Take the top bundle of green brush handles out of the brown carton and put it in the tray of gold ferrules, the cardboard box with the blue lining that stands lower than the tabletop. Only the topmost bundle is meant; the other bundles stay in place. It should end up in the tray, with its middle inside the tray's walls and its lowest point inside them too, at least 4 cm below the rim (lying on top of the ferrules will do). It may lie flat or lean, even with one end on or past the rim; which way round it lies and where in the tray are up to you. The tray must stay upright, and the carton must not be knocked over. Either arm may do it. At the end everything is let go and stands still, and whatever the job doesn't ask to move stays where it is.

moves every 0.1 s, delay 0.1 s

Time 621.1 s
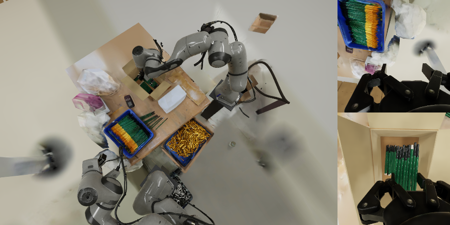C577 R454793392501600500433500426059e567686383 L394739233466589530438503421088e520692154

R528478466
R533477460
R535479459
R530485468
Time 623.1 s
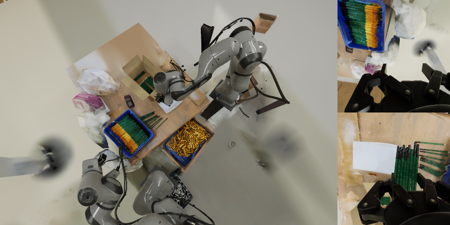C577 R493786343503600501434503425059e595670371 L394739233466589530438503421088e520692154

R521498467499502504490
R521498467499502503490
R523498463499502503490
R519498468499502503490
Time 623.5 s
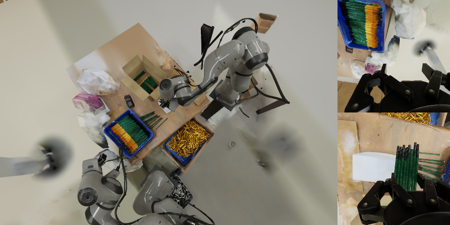C577 R500786333503600501434503425059e600669369 L394739233466589530438503421088e520692154

R519498467499502504490
R520498466499502504490
R523499462499502504490
R519498467499502503490
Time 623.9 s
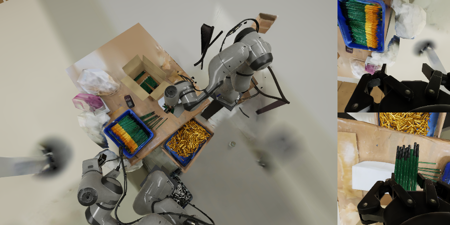C577 R507786323503600501434503425059e603668368 L394739233466589530438503421088e520692154

R520499466499502503490
R520500465499502503490
R522501461498502503490
R518501466498502503490
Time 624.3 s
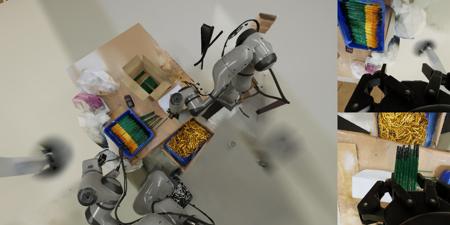C577 R515787313503600502434503425059e605668366 L394739233466589530438503421088e520692154

R519502466498502503490
R519504465498502504490
R522506461498502503490
R518506466498502503490
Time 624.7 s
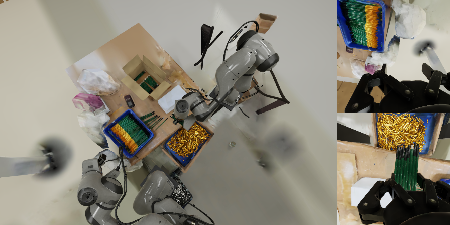C577 R522788304503600501434503425059e607668365 L394739233466589530438503421088e520692154

R518509465498502503490
R517512464498502503490
R519516461498501502490
R515516466
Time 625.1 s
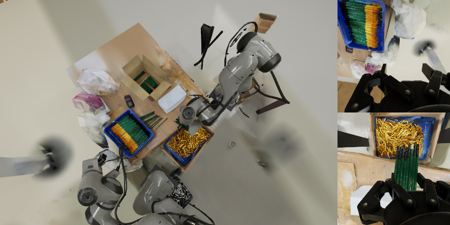C577 R530791295502600501434502425059e607668363 L394739233466589530438503421088e520692154

R513520465
R512525466499501503490
R513529463499501503490
R510526468
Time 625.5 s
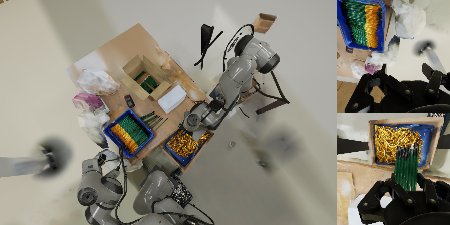C577 R536797287502600501434502425059e604669361 L394739233466589530438503421088e520692154

R510530469
R508533470
R508537468
R507533471
